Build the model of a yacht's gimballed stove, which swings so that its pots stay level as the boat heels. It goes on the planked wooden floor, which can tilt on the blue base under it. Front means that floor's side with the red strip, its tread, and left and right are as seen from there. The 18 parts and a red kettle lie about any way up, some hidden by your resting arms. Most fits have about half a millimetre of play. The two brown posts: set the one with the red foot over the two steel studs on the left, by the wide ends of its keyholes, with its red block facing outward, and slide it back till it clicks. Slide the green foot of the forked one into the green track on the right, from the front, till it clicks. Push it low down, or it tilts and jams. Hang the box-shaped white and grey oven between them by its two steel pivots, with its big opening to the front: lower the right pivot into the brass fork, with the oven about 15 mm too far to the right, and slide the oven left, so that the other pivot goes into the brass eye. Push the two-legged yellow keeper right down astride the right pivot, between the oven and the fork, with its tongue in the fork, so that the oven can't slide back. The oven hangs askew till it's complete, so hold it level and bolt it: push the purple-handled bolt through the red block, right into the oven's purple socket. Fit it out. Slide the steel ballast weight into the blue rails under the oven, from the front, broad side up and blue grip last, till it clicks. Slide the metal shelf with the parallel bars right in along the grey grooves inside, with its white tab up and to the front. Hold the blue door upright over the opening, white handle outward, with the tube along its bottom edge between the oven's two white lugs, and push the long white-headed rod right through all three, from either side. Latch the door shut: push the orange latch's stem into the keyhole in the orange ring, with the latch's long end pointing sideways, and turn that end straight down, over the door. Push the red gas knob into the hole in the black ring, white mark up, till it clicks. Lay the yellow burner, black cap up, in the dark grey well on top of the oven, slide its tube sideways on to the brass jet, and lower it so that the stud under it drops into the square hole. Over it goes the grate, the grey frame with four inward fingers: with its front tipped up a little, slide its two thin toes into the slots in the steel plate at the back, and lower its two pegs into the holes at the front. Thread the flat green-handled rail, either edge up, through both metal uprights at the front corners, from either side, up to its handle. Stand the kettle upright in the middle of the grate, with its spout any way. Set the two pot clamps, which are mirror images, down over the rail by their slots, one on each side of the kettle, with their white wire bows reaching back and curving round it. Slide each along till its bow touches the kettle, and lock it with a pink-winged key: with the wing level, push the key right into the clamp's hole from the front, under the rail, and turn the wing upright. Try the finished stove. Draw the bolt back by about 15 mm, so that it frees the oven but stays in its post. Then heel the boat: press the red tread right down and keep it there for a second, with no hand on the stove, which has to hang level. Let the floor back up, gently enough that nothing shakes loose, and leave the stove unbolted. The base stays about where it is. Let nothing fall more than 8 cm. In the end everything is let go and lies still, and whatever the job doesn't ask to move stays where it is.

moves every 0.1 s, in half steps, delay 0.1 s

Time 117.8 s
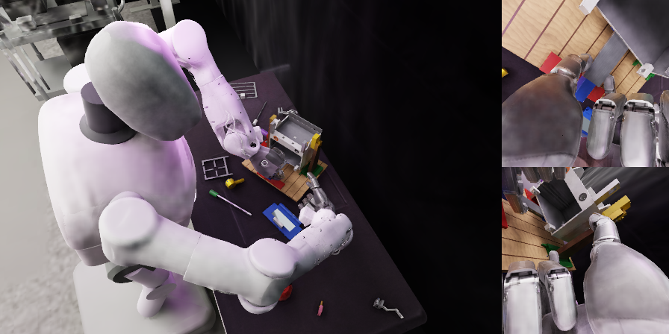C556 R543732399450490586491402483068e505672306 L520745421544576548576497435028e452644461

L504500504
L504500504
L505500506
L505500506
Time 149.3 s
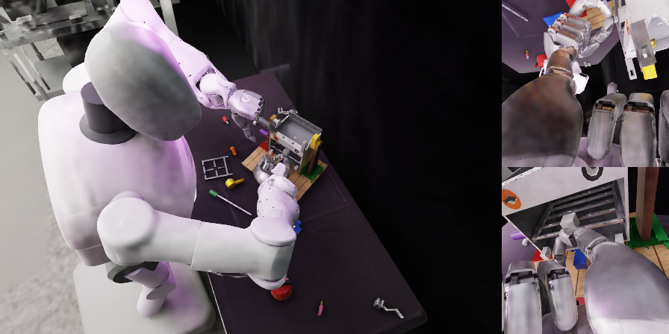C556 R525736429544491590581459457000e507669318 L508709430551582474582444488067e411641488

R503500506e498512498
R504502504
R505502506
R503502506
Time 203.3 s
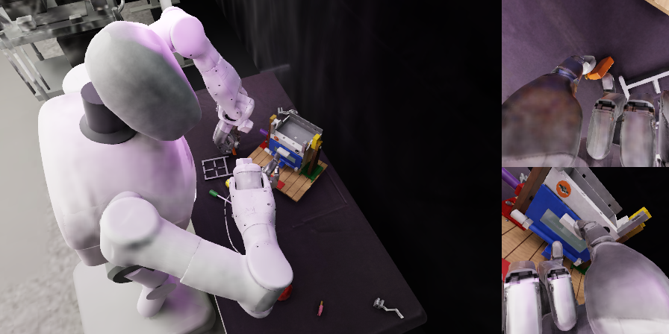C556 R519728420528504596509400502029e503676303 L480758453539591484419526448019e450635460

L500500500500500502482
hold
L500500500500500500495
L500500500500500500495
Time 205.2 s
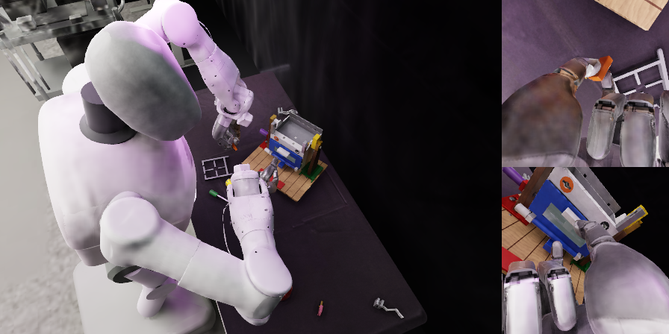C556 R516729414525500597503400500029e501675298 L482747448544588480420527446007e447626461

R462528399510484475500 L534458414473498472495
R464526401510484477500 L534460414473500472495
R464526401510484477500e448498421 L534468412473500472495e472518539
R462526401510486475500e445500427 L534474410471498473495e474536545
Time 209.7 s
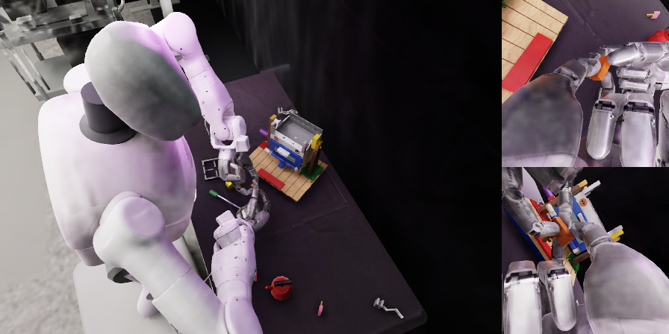C556 R503735394498485599468407485023e486682277 L501736396579530446438532428007e443645471

R500500500500500500483
R500502500500500500494
R500502500500500500494
R500500500500500500494
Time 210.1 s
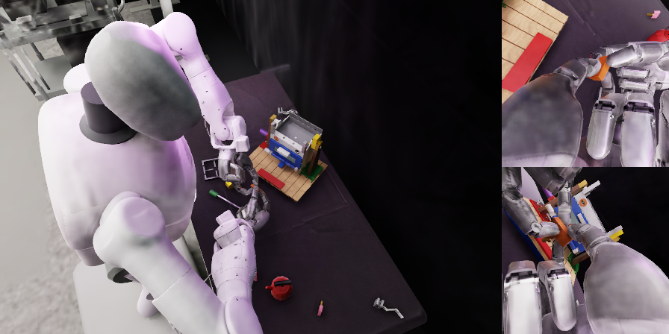C556 R503735394498484599468407485015e486682277 L501737396579530446438532428007e442645471

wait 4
L500498500500500500521
L498498500500500500521
L483494512500500500514
L470490521
L466486525e459494532
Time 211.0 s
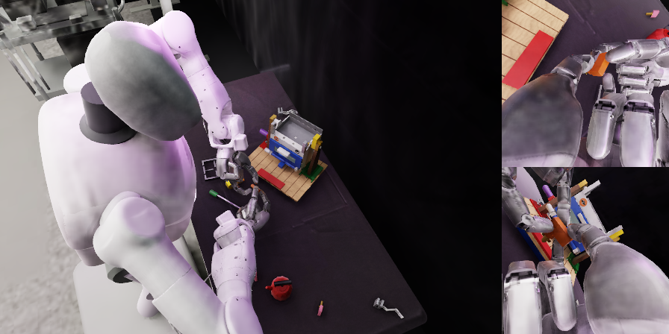C556 R503735394498484599467407485015e486682277 L498736397579530446438532428022e441644473

L464484526e455496534
L477492516
L494498505
hold
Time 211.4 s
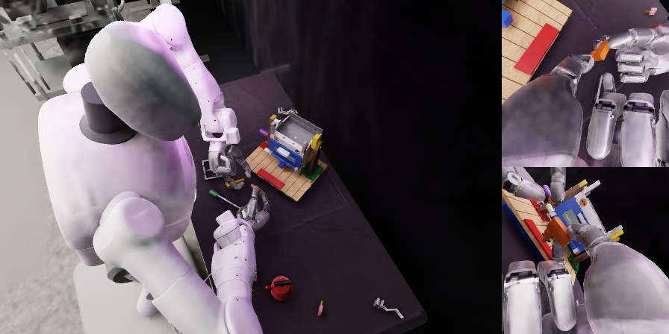C556 R503735394498485599467407485015e486682277 L493733401579529446439531428022e434643478

hold
R500498500500494476490 L487498513513516489500
R502498500501488452490 L476496524524532478500
R502498502501492470490 L500504504515520487500
R500498502501498494490 L528510479
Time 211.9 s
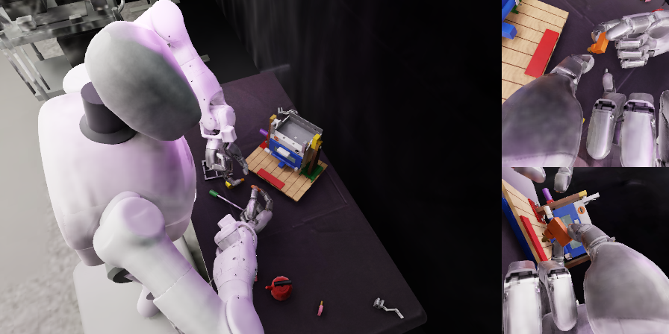C556 R503735394491485598451415483015e487683278 L491733404574528439434544440022e434640478

Re491508495 L518508480
Re491508495 L503504494
hold
hold
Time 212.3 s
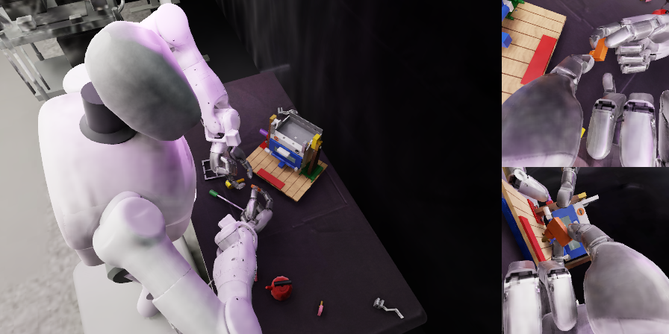C556 R503735394490485598450415482015e486684278 L494734401574528438433545441022e437641476

hold
hold
hold
hold
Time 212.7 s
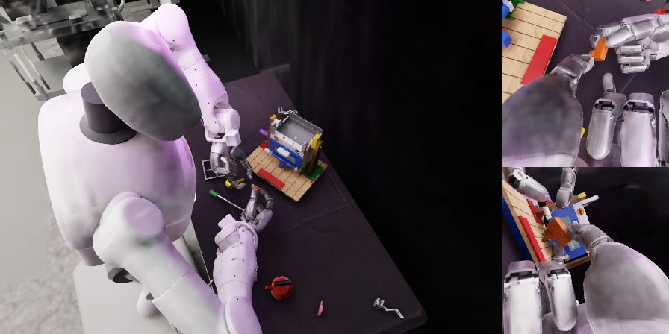C556 R503735394490485598450415482015e486684278 L494734401574528438433545441022e437642475

L506502495
L509504491498498500500
L509504491
L509504493
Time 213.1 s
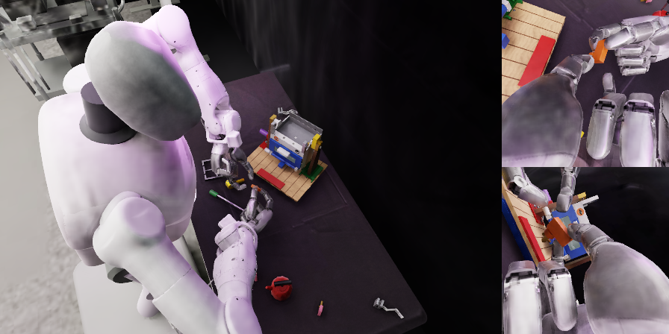C556 R503735394490485598450415482015e486684278 L495735400574528439433544440022e438642475

L510502495498500498500
L508502495
L507502493
L507502493e498514502
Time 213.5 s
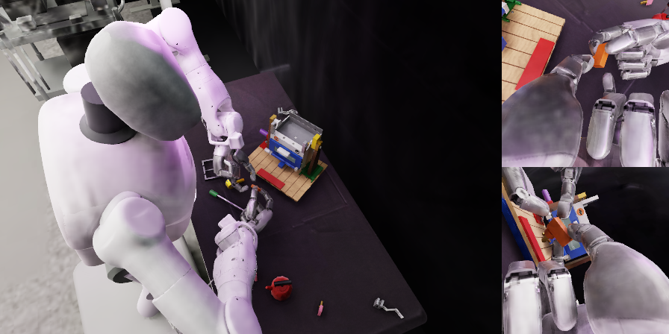C556 R503735394490485598450415482015e486684278 L497735399574527439434544439022e439644474

L506502495e496514504
L506502497
L506502497
L506502495
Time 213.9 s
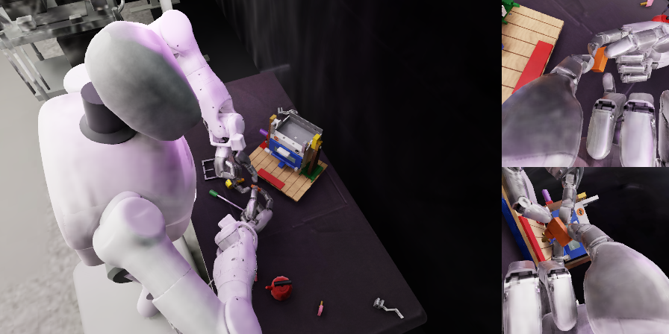C556 R503735394490485598450415482015e486684278 L498736398574527438434544439022e439646474

L504502498
L504502498500498500493
L506502495500498500493
L506502495
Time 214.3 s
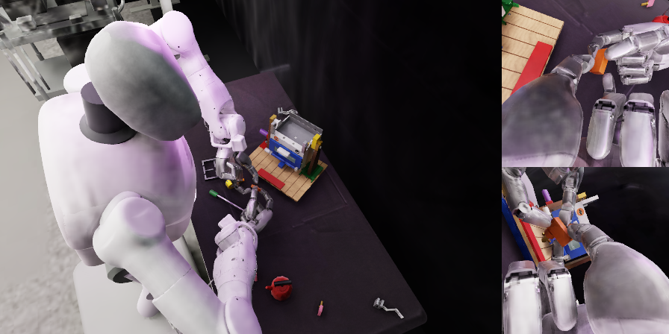C556 R503735394490485598450415482015e486684278 L499736397575527439434544439018e440646473

L506502495
L506500495
L506500495e498512502
L504502498e496514504
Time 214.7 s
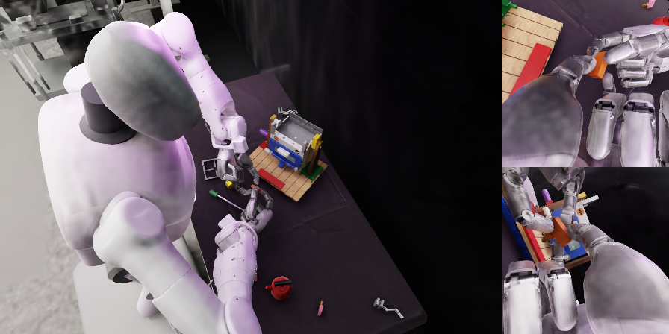C556 R503735394490485598450415482015e486684278 L500736396575527439434544439018e441647473

hold
hold
hold
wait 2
L500500500500500500483
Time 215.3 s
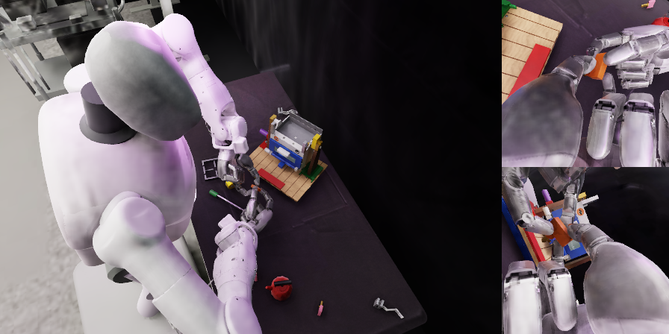C556 R503735394490485598450415482015e486684278 L500737396575527439434544439018e441648473

L500500500500500500483
L500500500498502500494
L500500500498502500494
L500500500500500500494
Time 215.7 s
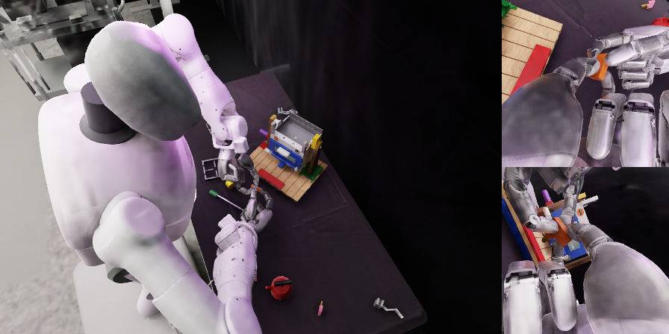C556 R503735394490485598450416482015e486684278 L501737396575526439434544439008e440648473

hold
hold
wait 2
R502500498500500500519
R502502496500500500519
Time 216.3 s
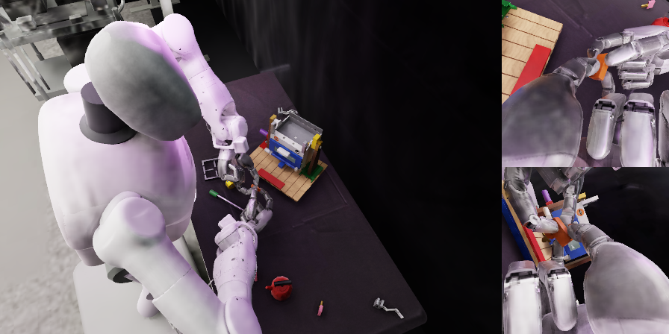C556 R503735394490485598450415482015e486683277 L501737396575526439434544439008e440648473

R502504480500500500514
R501504464
R502506456
R504506455e477488470
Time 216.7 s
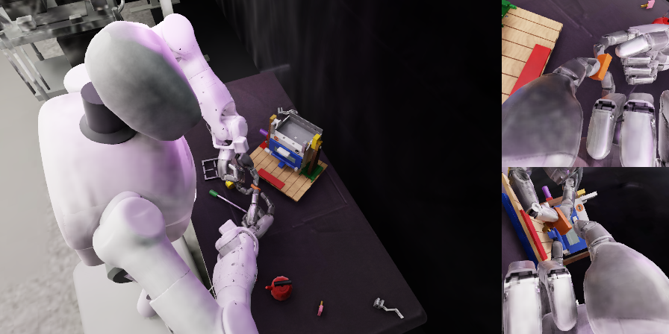C556 R504736389490485598450415482028e484682275 L501737396574526439434543439008e440648473

R501502474e482496480
R499502492
hold
hold
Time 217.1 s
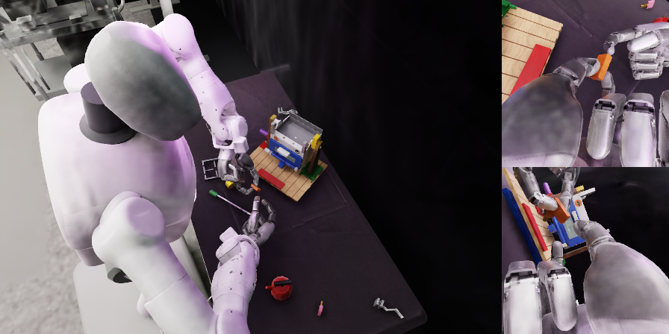C556 R504737384490485598450415482028e482680271 L501737396574526439434543439008e441648473

R496498502
R496498502
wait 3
R500500496501502510500 L502500496505504491495
R499500492502504520500 L503500492508508483495
R498500482506508538500 L509498485515516470495
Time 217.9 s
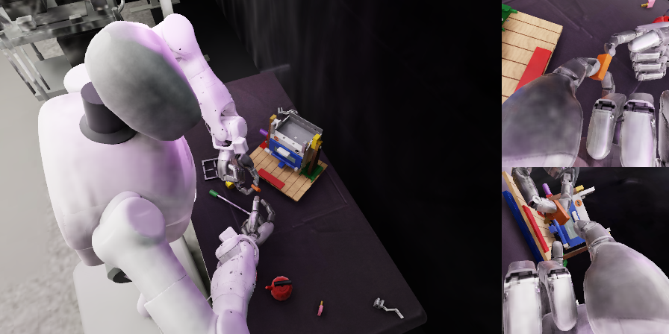C556 R504736384492484598454413482029e481680271 L501737395574525438435548441008e441648473

R498500476509510551500 L512498481522524458495
R499500472509510555500 L512498479524526454495
R499500472509512555500 L512498479524524454495
R499500474509512555500 L512498477524524454495
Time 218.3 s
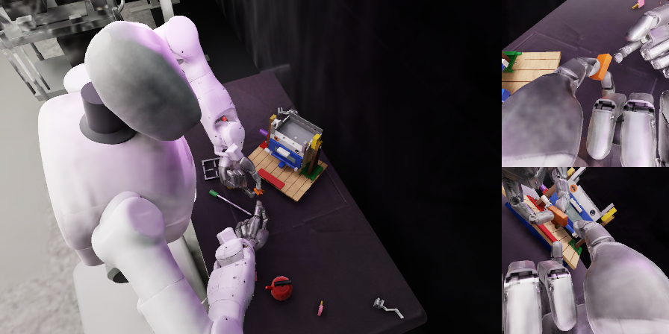C556 R504736379506477597488403478029e479676267 L504736392569513429446575461008e445647469

R499500474509510555500 L512500477526526453495
R499500472509510555500 L512500477526526453495
R497500472509512555500 L514498479524524454495e516508480
R498500474509512555500 L514498479524524454495e516510480
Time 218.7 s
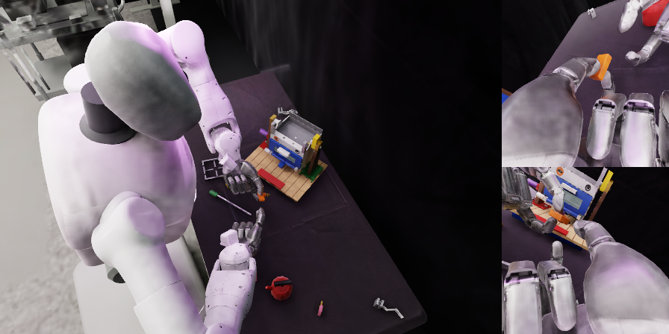C556 R503737373525477594527408470029e476672263 L506736387557505418472595486008e449647464

R499500474509512555500 L512500479524526454495
R499500472509510555500 L512500479524526454495
R499500472509510555500 L512500479524524454495
R499500474509512555500 L512500477526524453495
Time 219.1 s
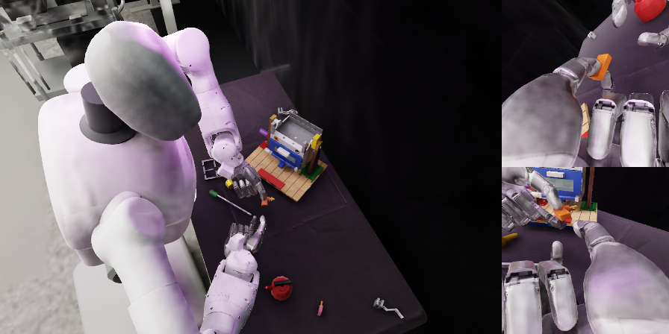C556 R503737368541484590559430461029e474668261 L509735383542502409507600506008e453648459

R499500474509512555500 L512500477526526453495
R512500503506508538500 L508500483519520466495e500522500
R527498532504504522500 L505502489512512479495e489528515
R516498525503502510500 L504502502505504491495
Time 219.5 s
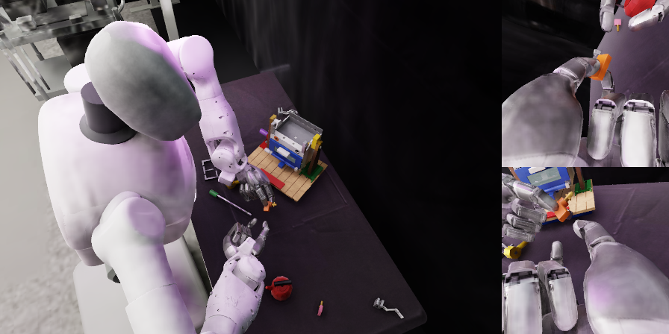C556 R505737366551495586576455452029e473666260 L511735378528507404537591517008e456651455

R503500506 L502500500
hold
hold
hold
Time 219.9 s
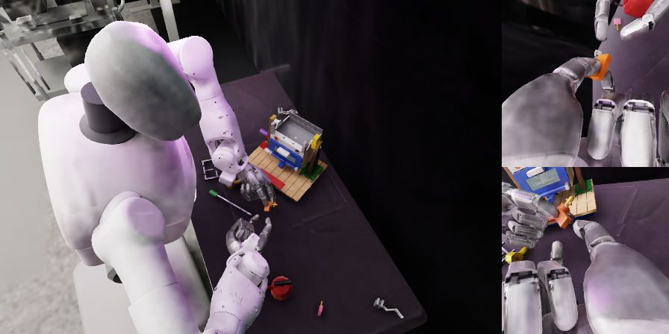C556 R506737368551495586577458452029e475667261 L512735378527507404539590518008e455652456

R505500506
R507500511
R507498513
R507498511502500500500
R507500509
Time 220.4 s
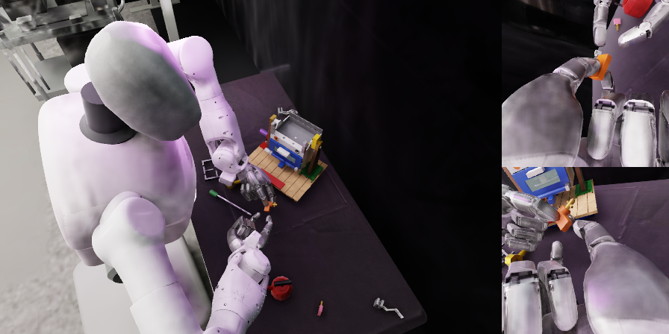C556 R507737370551495586577458452029e476669262 L512735378527507404539590518008e455652456

R505498510
R505498510
R505500508
R505500508
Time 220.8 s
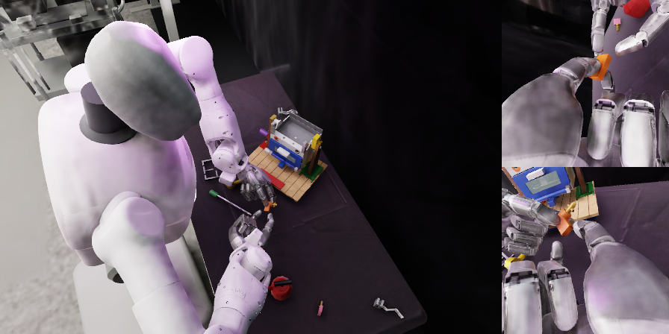C556 R508737372551494586576458451029e476670263 L511735378527507404539590518008e455652456

R505500508
R505498506
R505498506
R504500504
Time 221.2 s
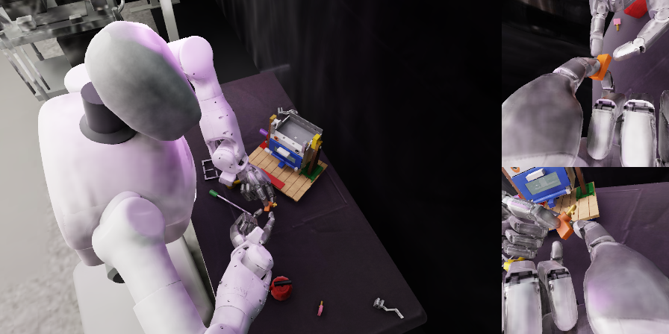C556 R509736373551494586576458451029e477671263 L511735378527507404539590518008e455652456

R505500506500500498494
R505500506500500500494
R505500506
R503498508
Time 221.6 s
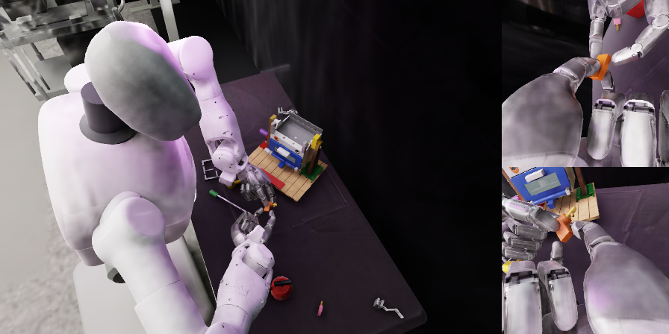C556 R510736374551494586576458451025e478671264 L511735378527507404539590518008e455652456

R505498508
R505500506
R502500504
hold
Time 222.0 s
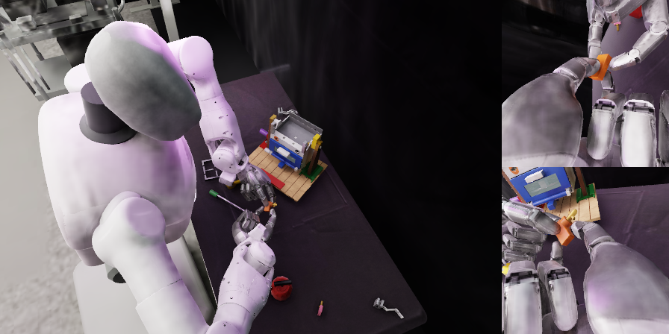C556 R510736375551494586576458451025e478672265 L511735378527507404539590518008e455652456

hold
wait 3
R500500500500500500482
R500500500500500500482
R500500500500500500494
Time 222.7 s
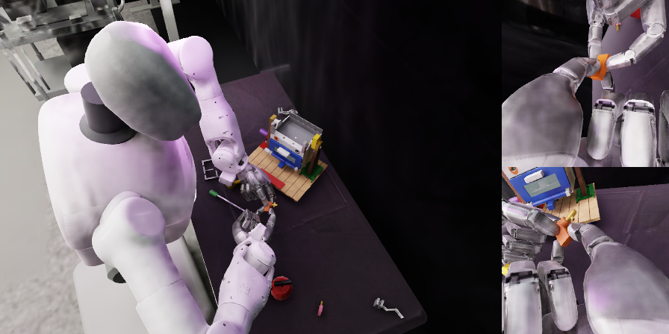C556 R511736376552494585576458451016e478672265 L511735378527507404539590518008e455652456

R500500500500500500494
R500500500502500500494
hold
hold
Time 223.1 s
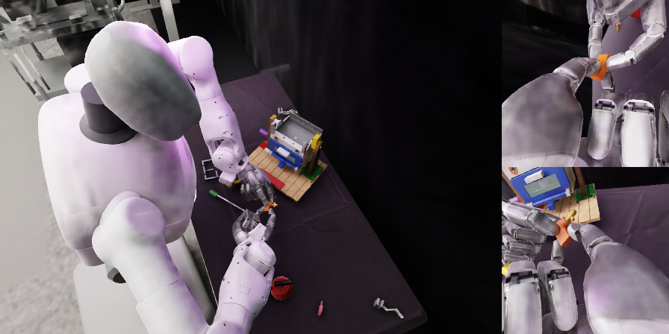C556 R511736376552494585576458451016e478672265 L511735378527507404539590518008e455652456

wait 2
L498500502500500500520
L498500504500500500520
L494498521500500500513
L489496535e472508541
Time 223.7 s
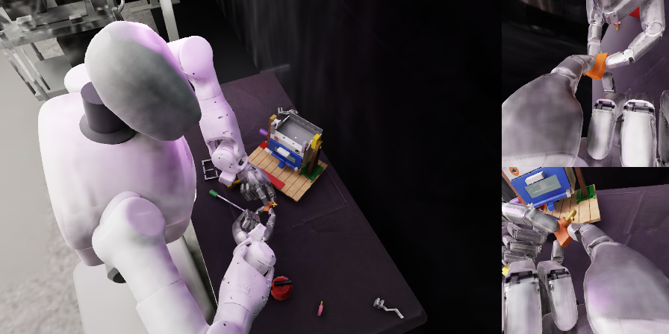C556 R511736376552493585576458451016e478672265 L511735379527508404539590518021e455652457

L488496543e464510548
L487498548
L492498525
L499498506
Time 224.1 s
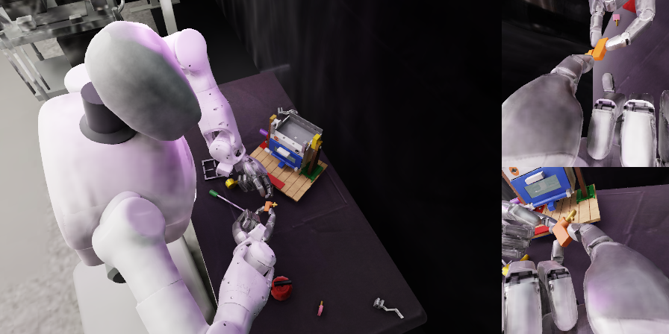C556 R511736376552493585576458451016e478672265 L509735387527508404539590518022e450652464

hold
hold
R499500508497498490490 L495498509495494507500
R498498516496494480490 L492498519491488515500
R497496530494488462490 L486496540485478532500
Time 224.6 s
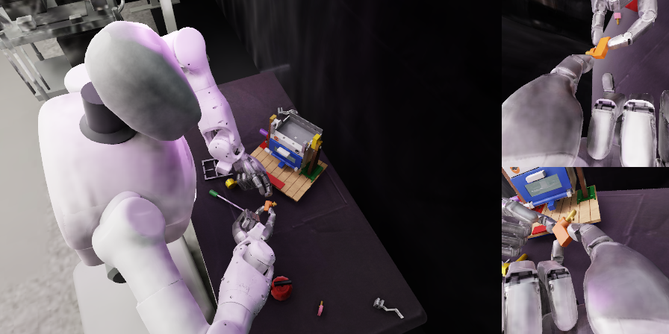C556 R510736377550492586575454453016e479673266 L508735389530506405535592517022e448651466

R498498542493486448490 L481494552480472544500
R496498547493486444490 L481494558478468546500
R494496545493484444490 L481494558478468546500e444490548
R496496545493484444490 L481494558478468546500e442490544
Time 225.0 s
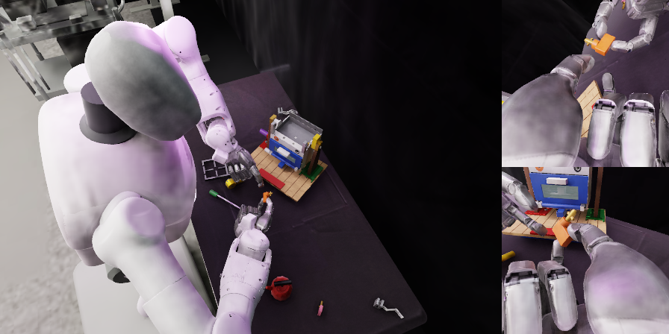C556 R509736385535481592556426463016e482677270 L504734400548506412502600507022e440648474

R496498547493484444490 L479494558478466546500
R494498547491484447490 L479494558478468546500
R496498545491484447490 L481494558478468546500
R496498545493484444490 L481494558478468546500
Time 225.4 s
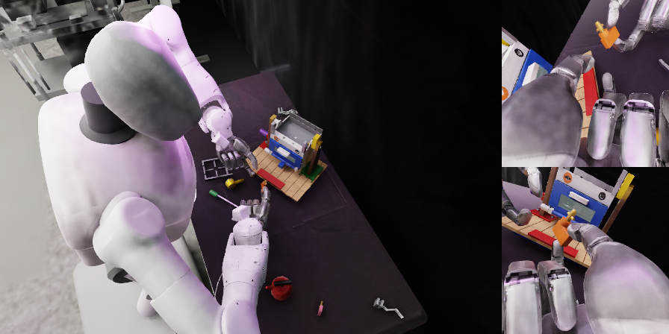C556 R508736395514477596524407474016e486681276 L500733412565513425467593487022e429646481

R496496545493484444490 L479494558478468546500
R496496545493486444490 L481494558478468546500
R496498547493486444490 L481494558479468548500
R494498547491484445490 L507504527485476534500
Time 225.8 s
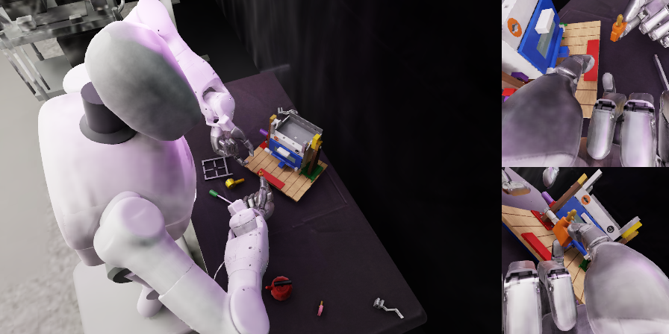C556 R507735404493481598486403480016e490684284 L496733425574527439442572462022e422643484

R496496545491484445490 L530512497492486519500
R496496545493484444490 L519510490497494510500
R496498547493484444490 L504504498
R497498534494488458490
